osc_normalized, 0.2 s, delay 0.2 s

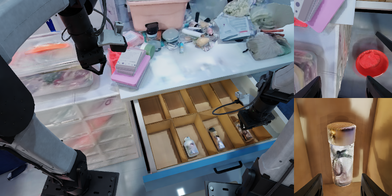R 280 -331 -89, 2 -6 -100, 34 -94 6, 44. L 301 208 191, 15 0 -99, -91 -40 -14, 50. Camera -89 2 567, 59 9 -80, 10 -99 -5

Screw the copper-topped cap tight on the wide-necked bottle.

[0.013, -0.005, 0.279, 0.010, 0.013, 0.006, 0.12, 0.000, 0.000, 0.000, 0.000, 0.000, 0.000, -0.03]
